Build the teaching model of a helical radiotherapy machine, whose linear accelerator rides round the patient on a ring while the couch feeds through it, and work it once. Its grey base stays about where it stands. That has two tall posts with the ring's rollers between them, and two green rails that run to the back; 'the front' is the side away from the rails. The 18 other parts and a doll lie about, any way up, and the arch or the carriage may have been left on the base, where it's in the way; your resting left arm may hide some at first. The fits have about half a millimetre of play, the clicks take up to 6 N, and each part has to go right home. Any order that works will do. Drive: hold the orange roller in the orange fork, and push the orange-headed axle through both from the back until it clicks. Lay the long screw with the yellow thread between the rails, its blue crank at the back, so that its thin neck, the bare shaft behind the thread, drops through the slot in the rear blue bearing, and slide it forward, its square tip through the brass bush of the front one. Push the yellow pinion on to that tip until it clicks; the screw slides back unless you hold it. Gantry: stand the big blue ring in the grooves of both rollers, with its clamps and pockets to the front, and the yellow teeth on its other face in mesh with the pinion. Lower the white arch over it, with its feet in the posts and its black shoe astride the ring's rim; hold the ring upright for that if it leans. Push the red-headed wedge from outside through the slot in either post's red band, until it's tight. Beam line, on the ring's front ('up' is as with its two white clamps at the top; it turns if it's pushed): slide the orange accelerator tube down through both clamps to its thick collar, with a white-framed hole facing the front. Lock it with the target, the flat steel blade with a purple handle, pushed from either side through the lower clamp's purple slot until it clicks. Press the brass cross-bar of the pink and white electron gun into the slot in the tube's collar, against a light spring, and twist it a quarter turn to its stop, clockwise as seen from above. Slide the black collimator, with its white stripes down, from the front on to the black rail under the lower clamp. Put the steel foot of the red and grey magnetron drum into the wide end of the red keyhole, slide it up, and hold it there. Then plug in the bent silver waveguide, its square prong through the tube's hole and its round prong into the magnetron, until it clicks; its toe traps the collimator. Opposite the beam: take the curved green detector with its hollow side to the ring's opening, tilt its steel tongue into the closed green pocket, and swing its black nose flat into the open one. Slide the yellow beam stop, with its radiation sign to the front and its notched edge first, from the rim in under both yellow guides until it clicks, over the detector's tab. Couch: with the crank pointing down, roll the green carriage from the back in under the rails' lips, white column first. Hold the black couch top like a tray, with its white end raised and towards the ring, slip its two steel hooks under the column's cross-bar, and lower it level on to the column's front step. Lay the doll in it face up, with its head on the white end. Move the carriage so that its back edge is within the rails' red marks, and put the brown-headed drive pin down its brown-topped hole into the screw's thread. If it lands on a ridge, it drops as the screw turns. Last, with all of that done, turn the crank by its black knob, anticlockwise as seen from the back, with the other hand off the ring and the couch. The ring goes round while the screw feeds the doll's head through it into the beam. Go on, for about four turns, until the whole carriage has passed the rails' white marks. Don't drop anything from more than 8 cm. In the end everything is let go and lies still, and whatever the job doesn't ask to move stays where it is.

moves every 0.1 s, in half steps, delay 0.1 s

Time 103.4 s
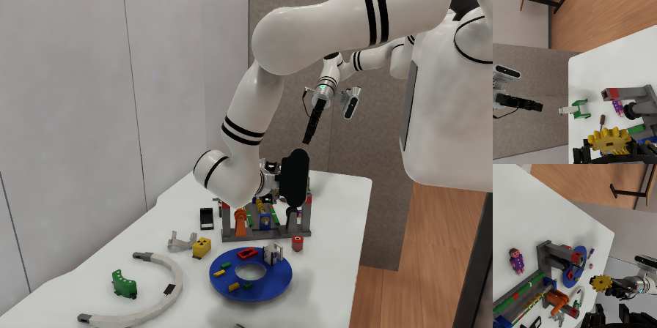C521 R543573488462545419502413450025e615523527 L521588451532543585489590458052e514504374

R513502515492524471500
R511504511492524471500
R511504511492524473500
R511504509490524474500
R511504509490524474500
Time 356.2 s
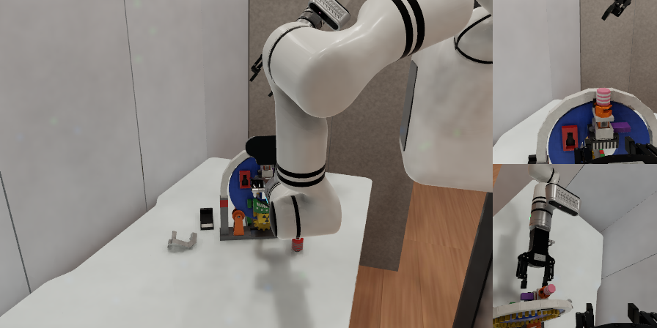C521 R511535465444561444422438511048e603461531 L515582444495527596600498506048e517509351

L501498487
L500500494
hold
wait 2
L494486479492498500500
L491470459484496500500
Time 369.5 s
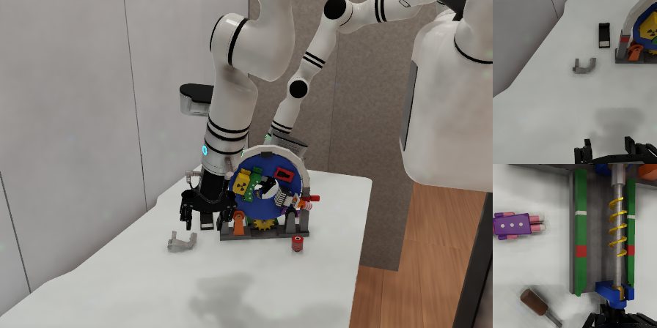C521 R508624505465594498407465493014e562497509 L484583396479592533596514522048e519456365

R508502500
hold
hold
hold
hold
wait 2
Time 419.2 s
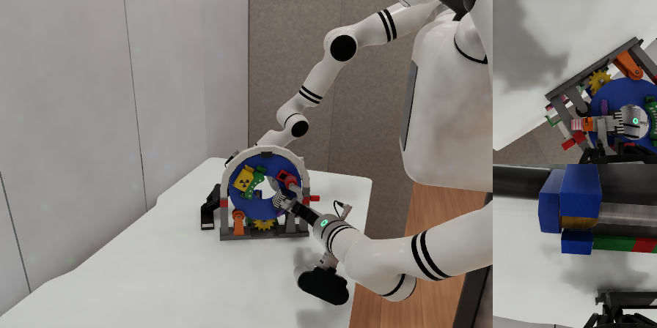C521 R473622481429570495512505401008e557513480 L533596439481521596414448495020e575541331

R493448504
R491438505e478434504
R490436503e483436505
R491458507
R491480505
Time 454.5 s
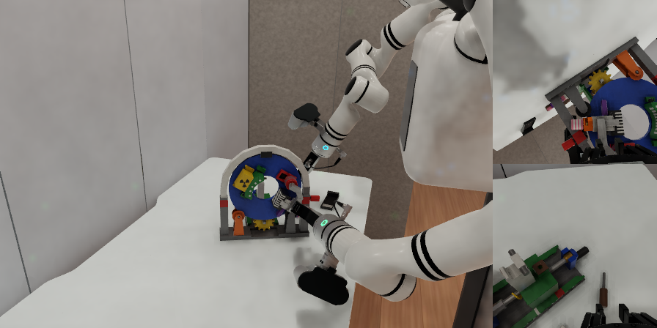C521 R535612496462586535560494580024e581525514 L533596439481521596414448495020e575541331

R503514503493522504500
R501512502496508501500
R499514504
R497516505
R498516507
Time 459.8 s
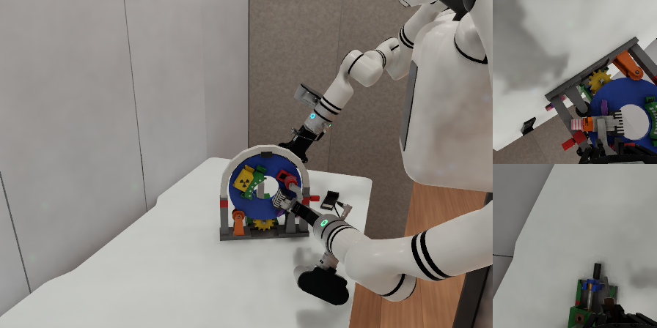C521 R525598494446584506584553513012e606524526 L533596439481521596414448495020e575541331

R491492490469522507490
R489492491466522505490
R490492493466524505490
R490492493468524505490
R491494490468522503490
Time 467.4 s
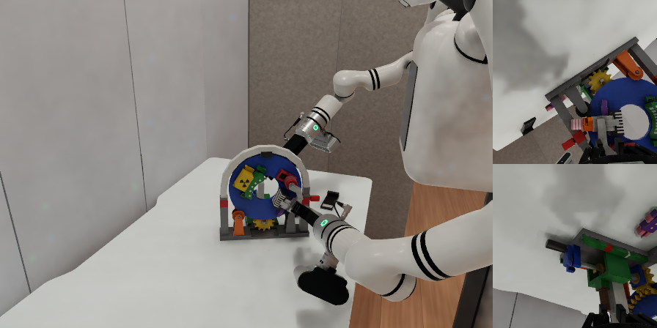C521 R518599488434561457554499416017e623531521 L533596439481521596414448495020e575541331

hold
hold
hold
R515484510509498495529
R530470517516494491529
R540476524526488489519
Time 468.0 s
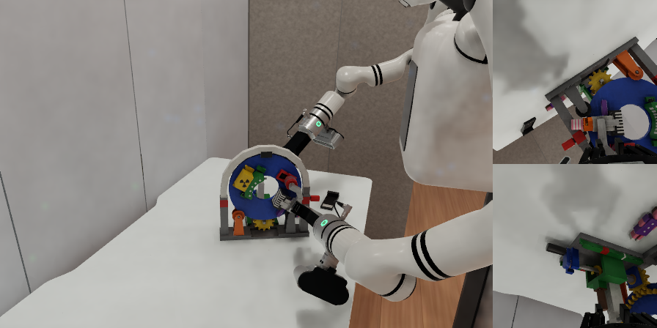C521 R521596488437565458555500416042e624526524 L533596439481521596414448495020e575541331

R547492526531486485500
R553504525532484483500
R553506527532484483500
R557512526530482481500
R558514523528482480500
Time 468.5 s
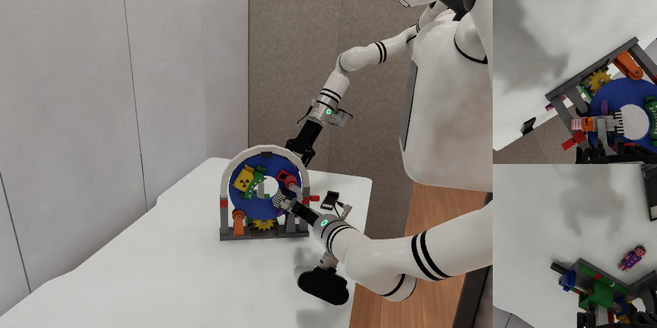C521 R533597493451582469564510424045e623515531 L533596439481521596414448495020e575541331

R559516525528484480500
R558516523528482480500
R558518523525482478500
R556520522525482478500
R556522522523482479500
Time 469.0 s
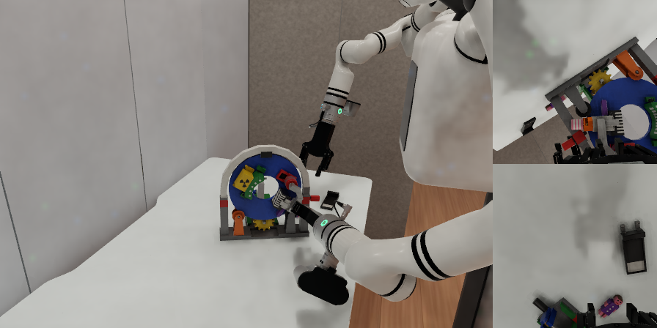C521 R549602499472595484576512437045e618509534 L533596439481521596414448495020e575541331

R553522518521480478500
R548524516520482476500
R539522514519484478500
R521516509511488487500
R514516506507490490500
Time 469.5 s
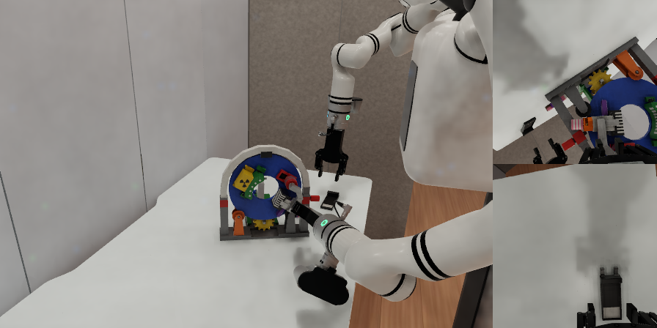C521 R562608504493600498587505451045e608509534 L533596439481521596414448495020e575541331

R516520506509492489500
R514520504507492490500
R507516502506494492500
R505510503505496495500
R502510499
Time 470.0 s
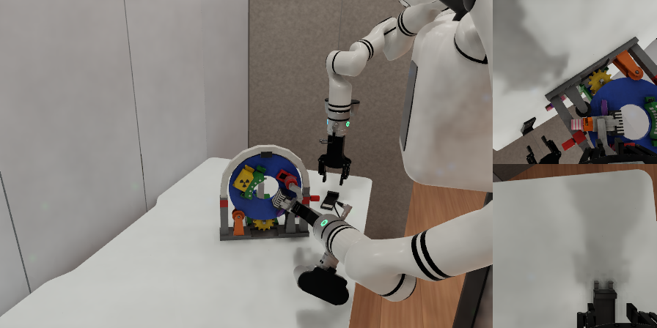C521 R566612505502600505590500457045e603512532 L533596439481521596414448495020e575541331

R502514499
R502516499
R502516499
R500512500
R502506499
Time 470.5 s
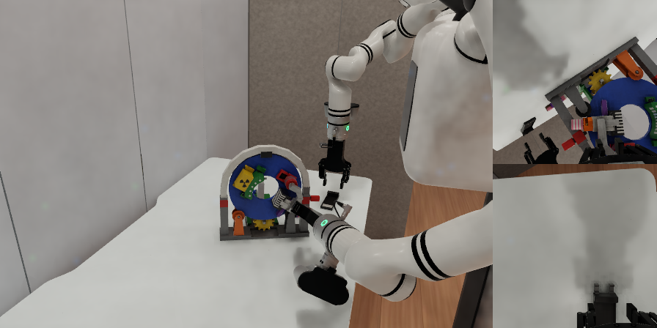C521 R566615506502600505590500457045e603513531 L533596439481521596414448495020e575541331

R500504500
hold
hold
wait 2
R499518498
R501536498500502500500
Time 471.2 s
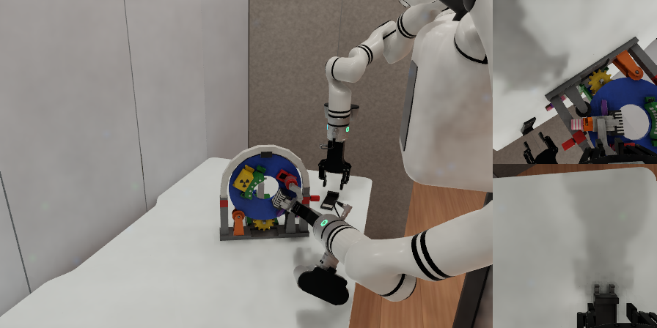C521 R566617506502600505590500457045e603514531 L533596439481521596414448495020e575541331

R501540498
R501536498
R499526498
R501520498
R500510500498500501460
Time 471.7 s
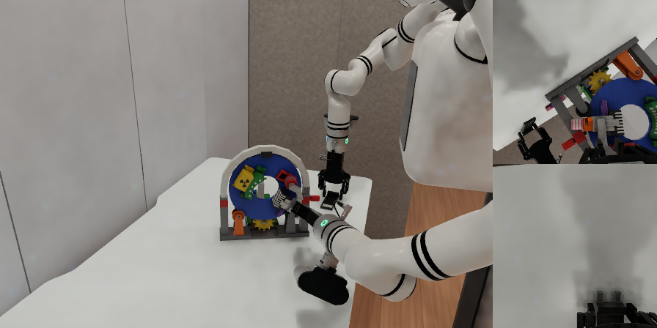C521 R566624506502600505590500456045e603518529 L533596439481521596414448495020e575541331

R500504500498500499460
R500500500500500500468
R500500500500500500467
R502500499500500500467
R501480498
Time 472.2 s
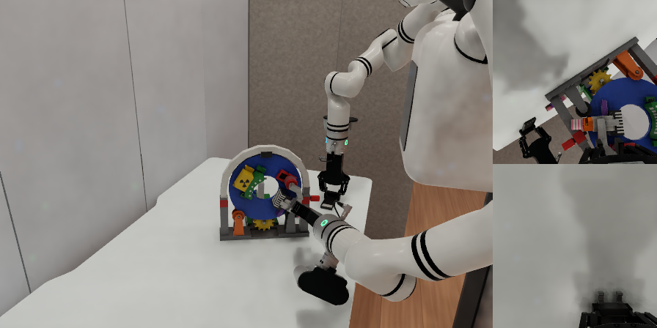C521 R567625506502600504590500457034e603517529 L533596439481521596414448495020e575541331

R499460498
R497440503
R498430507
R498454507
R498484507
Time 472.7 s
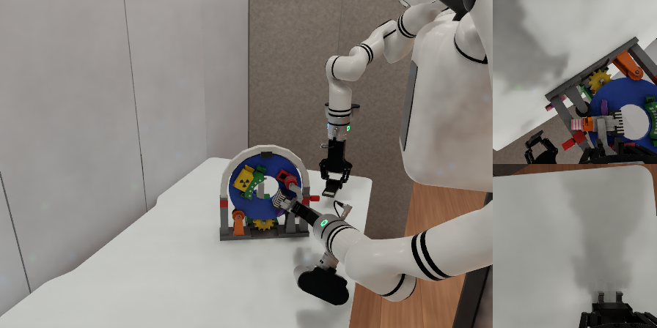C521 R567613505502600504590500456034e603512532 L533596439481521596414448495020e575541331

hold
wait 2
R486472496498494501490
R472446489496488501490
R450446485494484502490
R441460483494482502490
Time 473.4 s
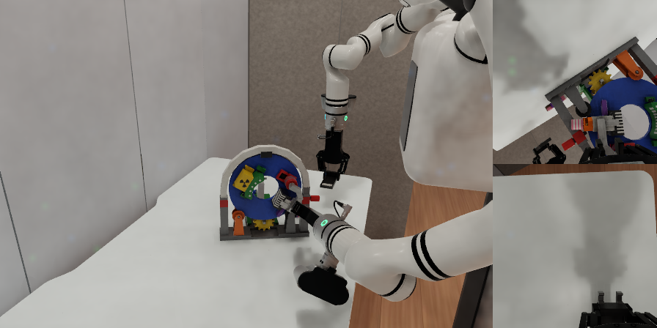C521 R563607504502600502592498461034e600508533 L533596439481521596414448495020e575541331

R437468482494484502490
R436472479494484502490
R431476478494484502490
R433478475495486504490
R433478475495486504490
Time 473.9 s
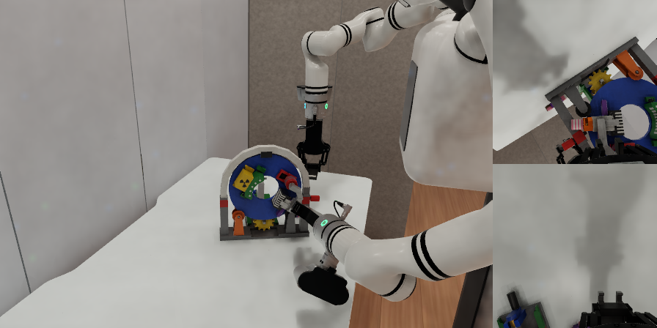C521 R546599498501600496597498477034e587504529 L533596439481521596414448495020e575541331

R432480473494486502490
R432480473494488502490
R434480471494486502490
R434482471495484504490
R434482471495486504490
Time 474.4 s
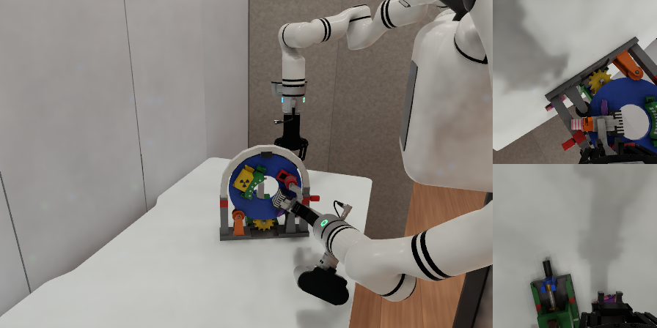C521 R530594492500600492600499490034e576503522 L533596439481521596414448495020e575541331

R436484466495486504490
R433484463495484504490
R447486465494486502490
R456490462494488502490
R466496460494488502490
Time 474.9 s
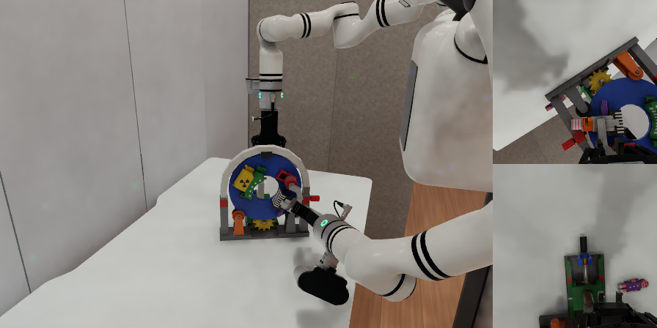C521 R516591486499599488600501502034e567501514 L533596439481521596414448495020e575541331

R476498467496492501490
R488502472
R494506471
R498508469496498501490
R499508475492498500490
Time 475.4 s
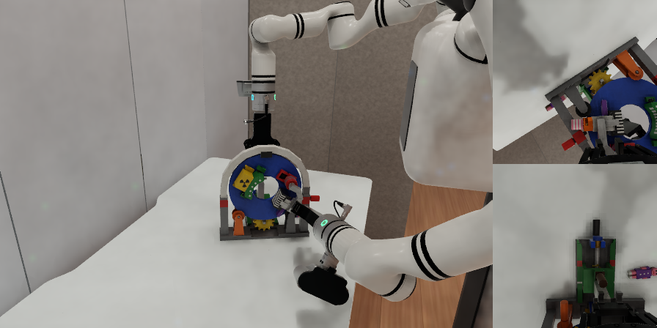C521 R512591477499599485600502507034e563502508 L533596439481521596414448495020e575541331

R502504485
R501506487494502500490
R500506485492500500490
R501506487492500500490
R500506494489502499490
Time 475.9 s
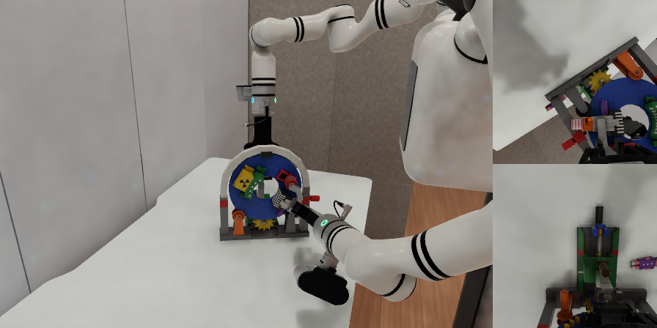C521 R513592474499598479600502507034e563504508 L533596439481521596414448495020e575541331

R500506494485500498490
R501508496485502498490
R502508493485502498490
R500508494485502498490
R500508494483502499490
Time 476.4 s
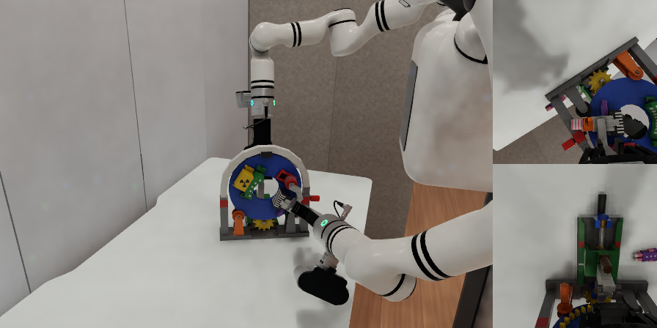C521 R513593473500595468600502507034e564506508 L533596439481521596414448495020e575541331

R503506495489502499490
R503502497
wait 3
R499498496
R498496494500498500490
R500496494
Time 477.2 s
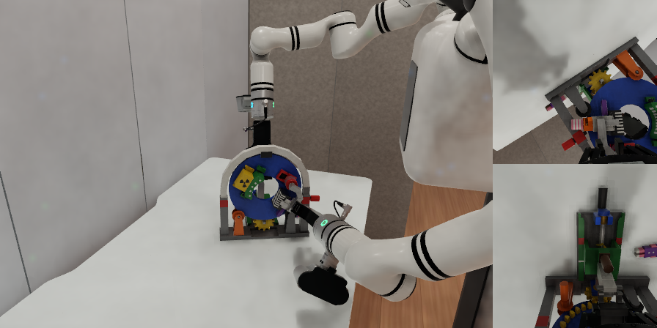C521 R513594472500593462600502506034e564507508 L533596439481521596414448495020e575541331

R501498496
R501498496
R501498496
R501498496
R501498496
R501498496
R501498496
R499498496
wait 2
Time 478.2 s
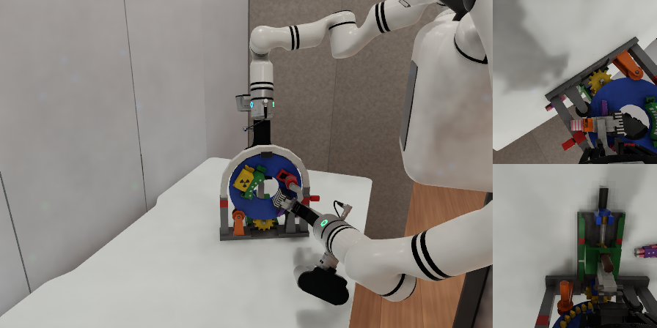C521 R513594472501593463600502507034e564507507 L533596439481521596414448495020e575541331

hold
hold
R499502496494500500490
R498502494489500499490
R500504494491500498490
R499506496
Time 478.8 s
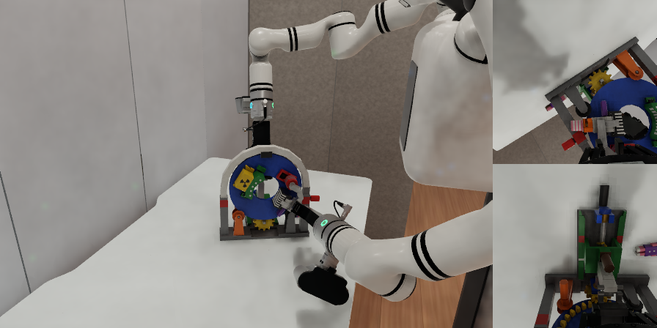C521 R513594472501591459600502507034e564508506 L533596439481521596414448495020e575541331

R499508496
R499510496
R498506501
R499506511
R498506515
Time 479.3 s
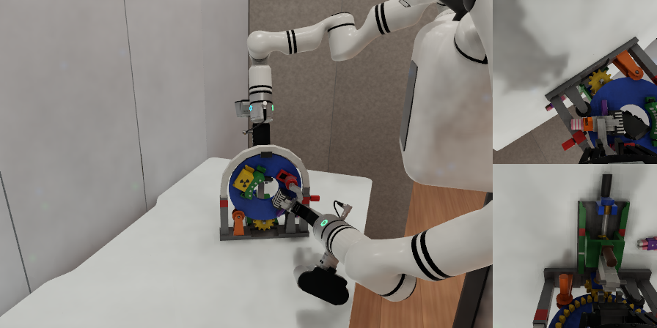C521 R513595469502590456600502508034e563508505 L533596439481521596414448495020e575541331

R498506515
R499506517
R499506517
R500506515
R498504509
R500502506
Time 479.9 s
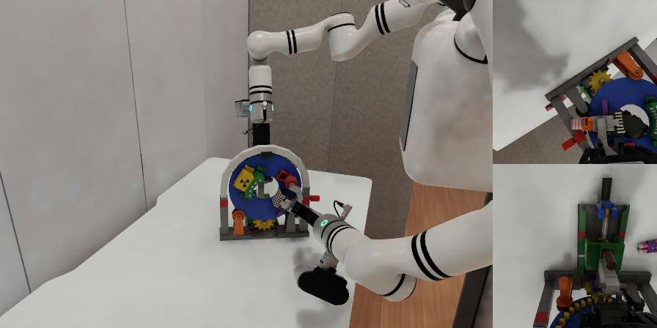C521 R513596470501590457600502508034e563508505 L533596439481521596414448495020e575541331

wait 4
R501500502
R499502502
R499502504498500499490
hold
R500500500496502499490
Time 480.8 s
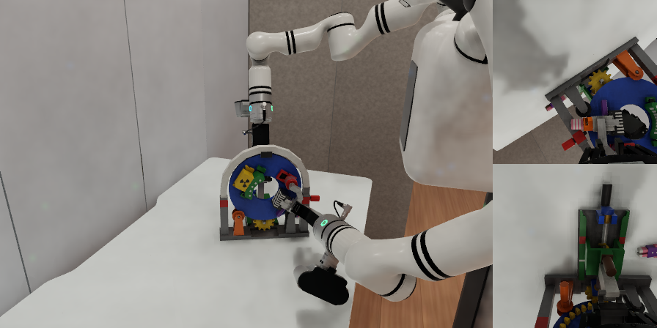C521 R512596472502590457600502507034e563508504 L533596439481521596414448495020e575541331

hold
R501502504
R499502504
R500502506
R501500502
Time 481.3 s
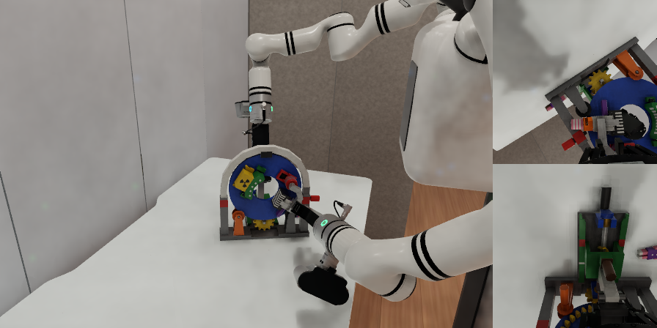C521 R512597473501590456600502507034e562508504 L533596439481521596414448495020e575541331

R501500502502500499490
R501500502506500500490
R501500502511498501490
R499500502511498501490
R499500502511498501490
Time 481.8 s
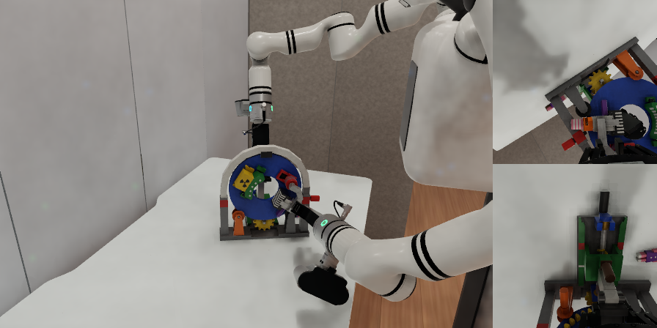C521 R512597474501592460600502507034e563508505 L533596439481521596414448495020e575541331

R501500502511500501490
R500500500511500501490
R500502500511498501490
R500500500511498501490
R498500499511498501490
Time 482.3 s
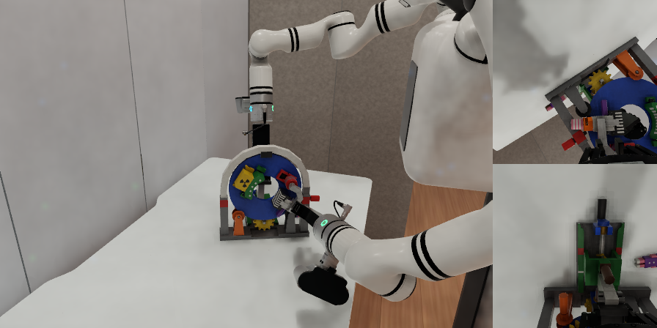C521 R512597474501595470600501507034e563507506 L533596439481521596414448495020e575541331

R498500501511498501490
R499500498511498501490
R499500496511498501490
R499500498511498501490
R499500496511498501490
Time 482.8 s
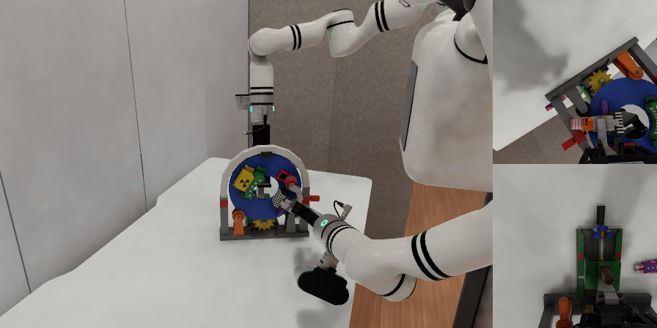C521 R512598475500598479600501507034e562506505 L533596439481521596414448495020e575541331

R499500496511498501490
R499500496511498501490
R499500496511498501490
R499500496513498503490
R501500498515498502490
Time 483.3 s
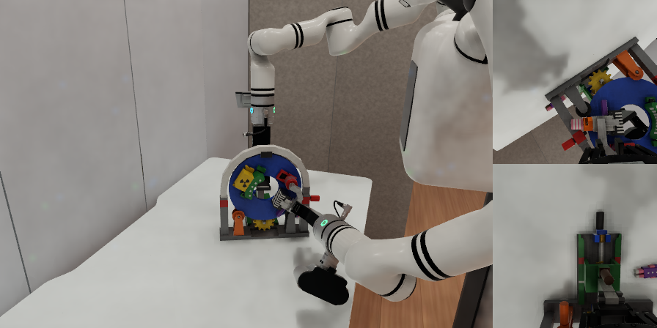C521 R512598475499599489600502507034e561505503 L533596439481521596414448495020e575541331

R501500498515498500490
R499500498515498500490
R499500496508498500490
hold
hold
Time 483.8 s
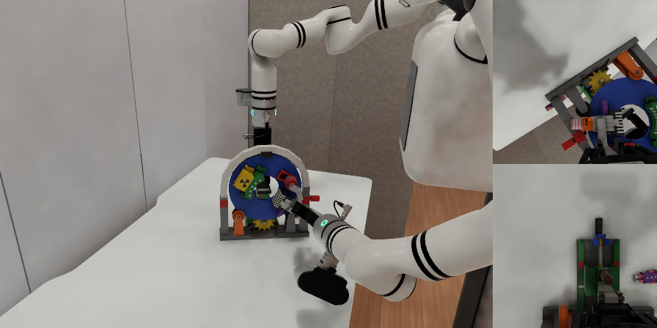C521 R512598475499600499600501507034e559504500 L533596439481521596414448495020e575541331

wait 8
R500500500500500500514
R500500500500500500509
R500500500500500500507
hold
hold
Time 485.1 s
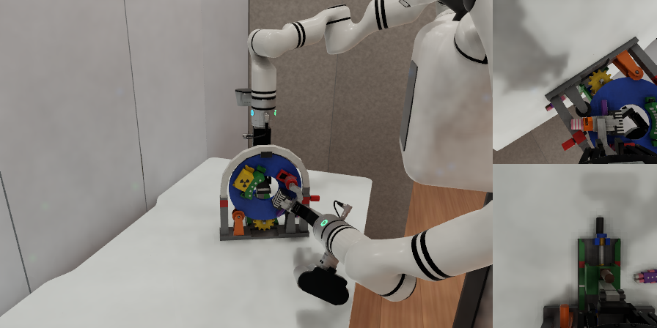C521 R512598474499600499600501508042e558503500 L533596439481521596414448495020e575541331

hold
R502486501
R502472501
R500450500
R498438501
R497458503
R499486502
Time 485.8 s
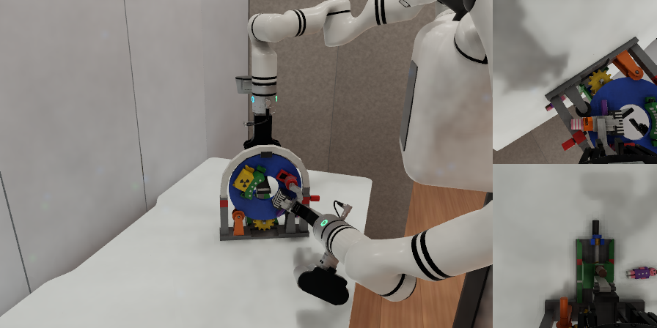C521 R512588475499600499600501508042e558499501 L533596439481521596414448495020e575541331

hold
hold
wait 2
R504478501500510500490
R507458502500522500490
R509462504500530500493
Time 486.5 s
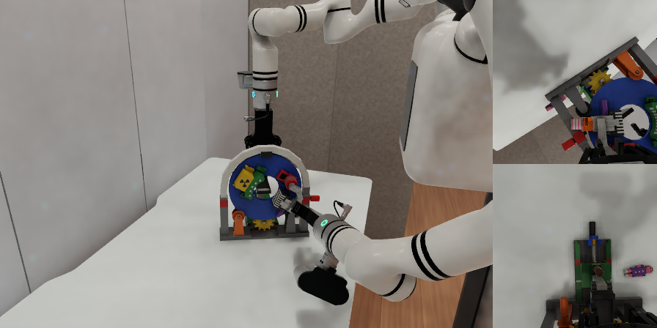C521 R513586475499600499600501502036e558497502 L533596439481521596414448495020e575541331

R512478505500534500500
R518492505500536500500
R521500507500538500500
R523510506500536500500
R523514506500536500500
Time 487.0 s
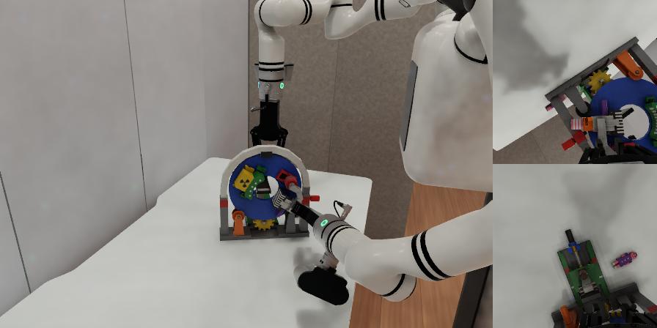C521 R517582476499600499595501469032e560496506 L533596439481521596414448495020e575541331

R523520506498536501500
R523524508500538500500
R526528509499538498500
R524530506499536498500
R525534508500536500500
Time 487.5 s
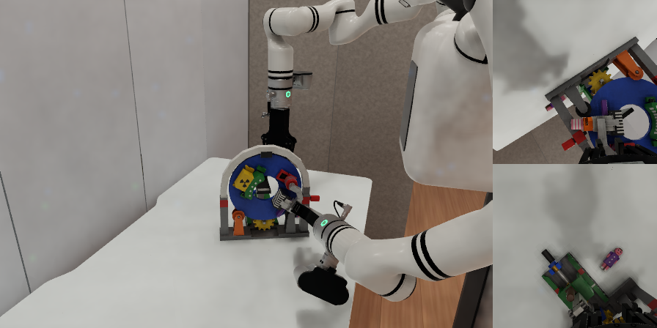C521 R523588478500600499578500438032e564501510 L533596439481521596414448495020e575541331

R524534504500534500500e522544511
R522534504498530501500e535604490
R526538503499530498500
R542556503500534492500
R542558492498536494500
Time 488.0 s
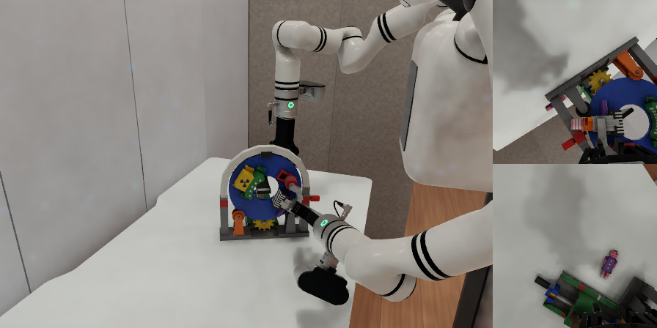C521 R528596481498600500553501415032e572521506 L533596439481521596414448495020e575541331

R536558494497538497500e546596429
R533556491497536497500
R522538490499522496500
R512530492499516498500
R508530498499516498500
